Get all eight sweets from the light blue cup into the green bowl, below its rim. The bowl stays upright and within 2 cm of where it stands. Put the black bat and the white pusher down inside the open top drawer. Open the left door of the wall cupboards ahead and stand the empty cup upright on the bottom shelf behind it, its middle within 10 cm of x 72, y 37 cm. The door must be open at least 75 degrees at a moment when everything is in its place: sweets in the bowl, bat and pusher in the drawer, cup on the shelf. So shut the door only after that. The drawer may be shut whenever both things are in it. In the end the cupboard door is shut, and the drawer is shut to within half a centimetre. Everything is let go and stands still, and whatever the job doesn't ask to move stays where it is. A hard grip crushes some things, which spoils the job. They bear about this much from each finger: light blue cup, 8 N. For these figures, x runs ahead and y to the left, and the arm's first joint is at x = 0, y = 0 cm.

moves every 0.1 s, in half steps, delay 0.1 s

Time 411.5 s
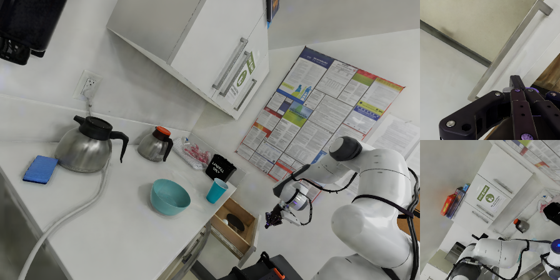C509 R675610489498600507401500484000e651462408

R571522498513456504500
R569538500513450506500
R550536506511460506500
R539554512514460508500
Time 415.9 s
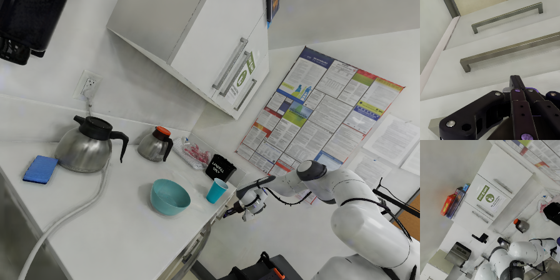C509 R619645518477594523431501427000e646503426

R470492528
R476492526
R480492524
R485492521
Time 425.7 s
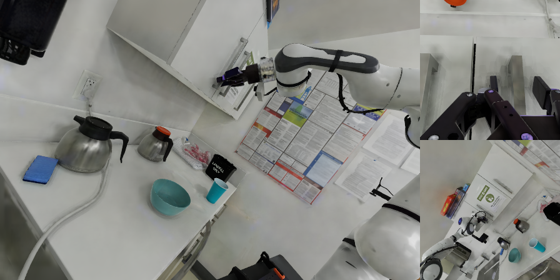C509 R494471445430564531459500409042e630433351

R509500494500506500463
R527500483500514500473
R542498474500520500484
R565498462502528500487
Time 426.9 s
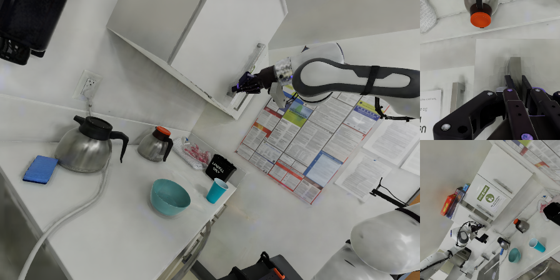C509 R513471431445564553431500428013e642434327

R561496420500536500490
R560496414500538500490
R553496418500534500490
R550496412500536500490
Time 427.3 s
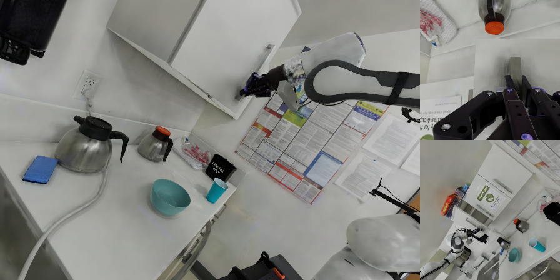C509 R521471420455564562419500442013e645439312

R545496409500538500490
R538496416502534500490
R535496411502536500490
R531496407502536500490
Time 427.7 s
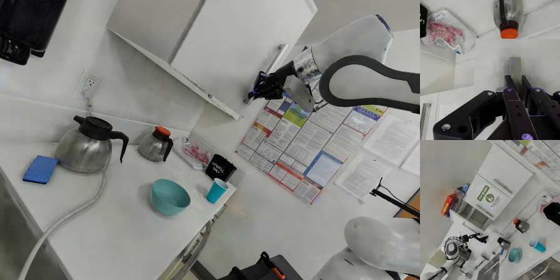C509 R528471409467564569410500457013e647447299

R526496414500532498490
R521496411500534498490
R516496408498536498490
R512496415498534498490
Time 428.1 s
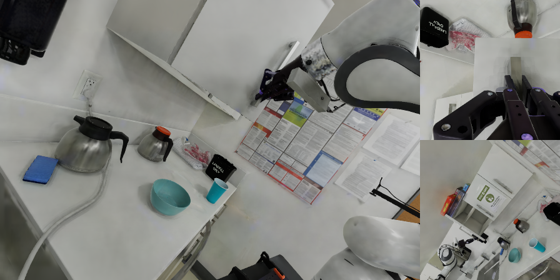C509 R532471396480563575404500474013e647455289

R507496410498534498490
R504496406496536499490
R501496413496534499490
R494496408494534499490
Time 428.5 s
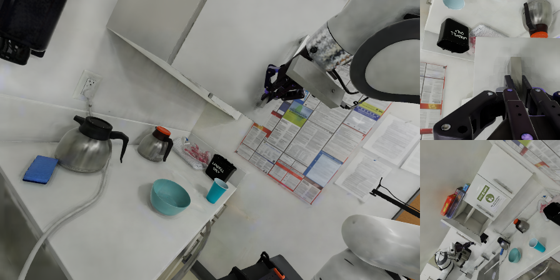C509 R534471384493562578400500491013e644460284

R489496402494536501490
R488496409492534501490
R482496410492534501490
R479496416492530501490
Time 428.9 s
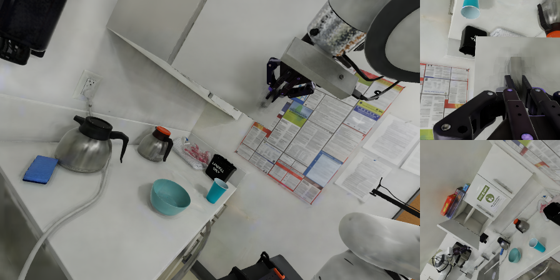C509 R534471373505561579400500507013e639463281

R478496423492528501490
R480496434490522502490
R480496443490518504490
R479496451490514504490
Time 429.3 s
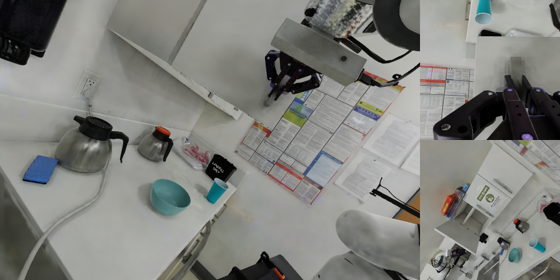C509 R532471363518561577402501522013e630465280

R480496455490512504490
R481496459490510504490
R481498463490510504490
R482498467490508504490
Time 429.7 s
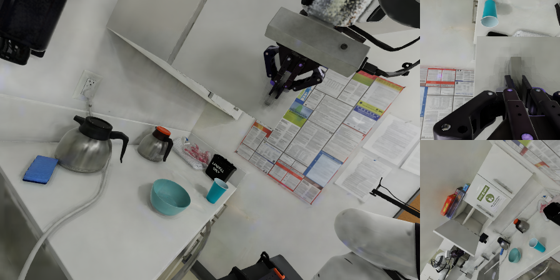C509 R531471359523561576404501528013e626466281

R482496469490506504490
R482498469490506504490
R485498470490506504490
R485498474490504504490
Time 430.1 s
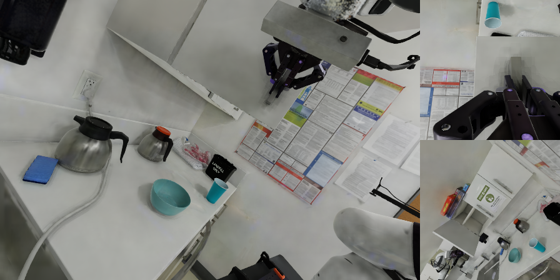C509 R530471356525561575405501531013e623466281

R486498478490502504490
R487498482490500504490
R489498484490500504490
R489498484490500504490
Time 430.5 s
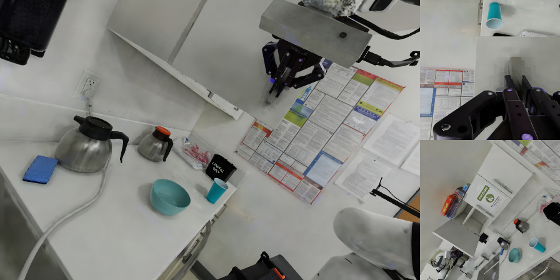C509 R530471355526561575406500533013e622467281

R489498484492500503490
R490496488494498503490
R490496492
R493496495
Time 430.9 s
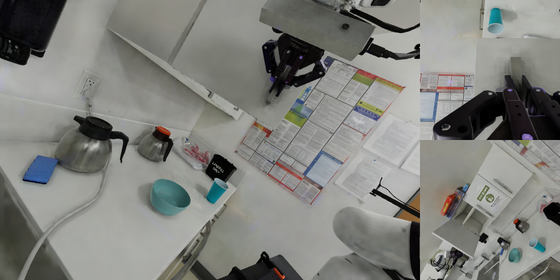C509 R529471354527564572406500534013e621467282

R493496497
R494496499
R494496499
R494496499
R494496499500496500532
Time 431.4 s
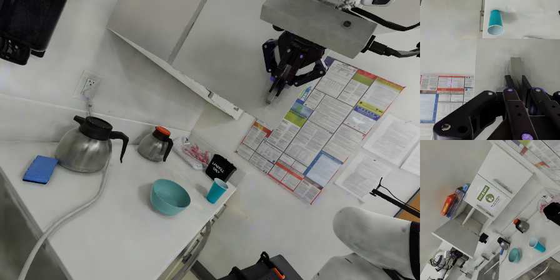C509 R529471353526564572406500534013e620467282

R494496501500496500532
R494496501500496500532
R497494505502496500529
R499494506504498499519
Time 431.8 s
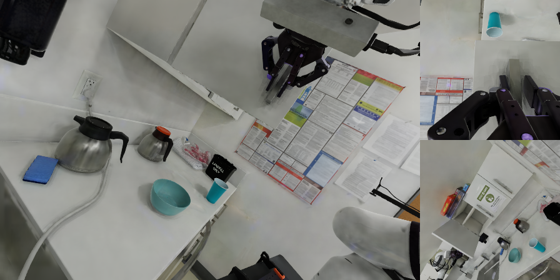C509 R528472353525565571406500534031e620467282

R503494506502498498509
R505494505
R505496505
R505496505
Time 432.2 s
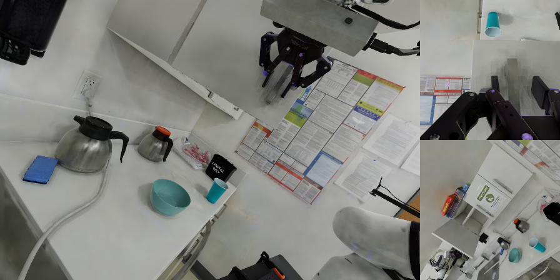C509 R528471353525565572406500533045e620467282

R505496505
R505496505
R503498504
hold
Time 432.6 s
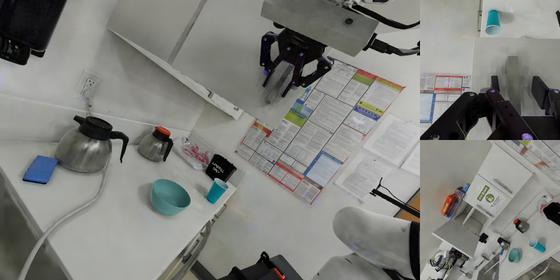C509 R528471353525564572405500533045e620467282

R504500487500500500520
R503502473500500500520
R506502442500500500518
R510502415500500500507
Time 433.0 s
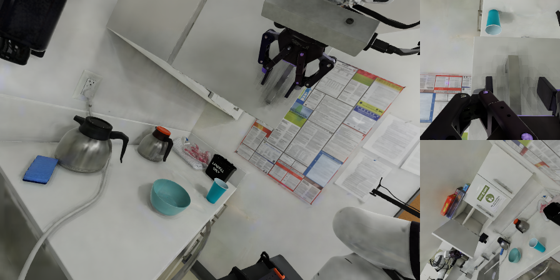C509 R528471353525564572405500532062e621466282

R514504404
R534514403495506507500
R551526410490512512500
R565532418486514515500
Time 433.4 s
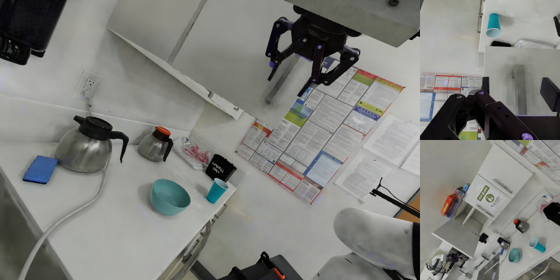C509 R529470343524564573405501530065e623467281

R580540447481516518500
R591546474477518522500
R601554495476520523500
R581546500481516520500
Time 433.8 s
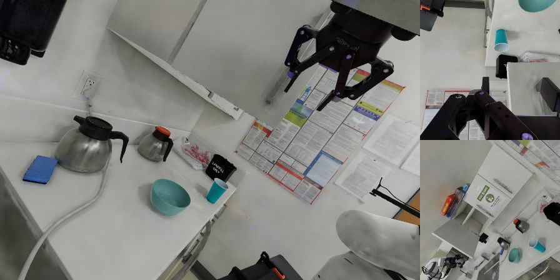C509 R539474336522572566406497535065e633467279

R578548505481516520500
R578552507480514524500
R585556510478516526500
R568546506484512523500
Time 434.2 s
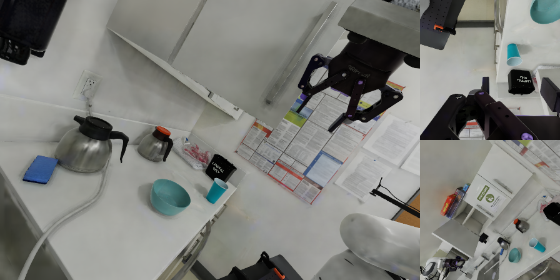C509 R551478338521580556409495541065e643468278

R569548510482514525500
R568550515480514528500
R573554522479516530500
R575556532475516533500
